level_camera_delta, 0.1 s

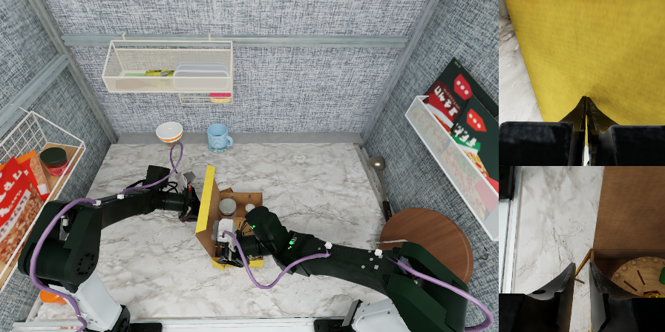R -71 687 250, -90 44 2, 2 0 100, 15. L -120 702 388, 87 46 16, 47 -88 0, 0. Camera 806, 1 76 65, 100 -1 0

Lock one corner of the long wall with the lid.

R501498503499501501500 L500500500500500500500
